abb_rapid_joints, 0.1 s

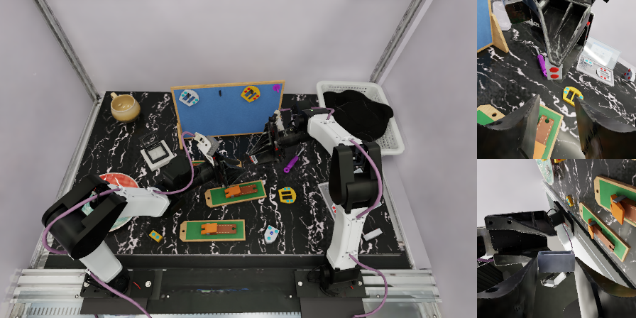R joints 9 119 91 -55 -67 20, 345 -90 168, -9 92 -39, -17 -40 -90, 38. L joints -39 98 37 60 19 -20, 310 -39 168, 52 -86 -1, -80 -49 34, 38. Camera -124 -21 889, 54 -2 -84, 0 -100 2
T_ROB_R: MoveAbsJ [8.6,118.8,91.0,-55.3,-67.1,20.0], vmax, fine, tool0;
T_ROB_R: g_MoveTo 37.6;
T_ROB_L: MoveAbsJ [-39.4,97.9,37.3,60.0,19.3,-20.3], vmax, fine, tool0;
T_ROB_L: g_MoveTo 37.9;

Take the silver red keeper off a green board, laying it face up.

T_ROB_R: g_MoveTo 26.1;
T_ROB_L: MoveAbsJ [-41.8,102.6,43.1,58.4,14.9,-21.1], vmax, fine, tool0;
T_ROB_L: g_MoveTo 38.4;
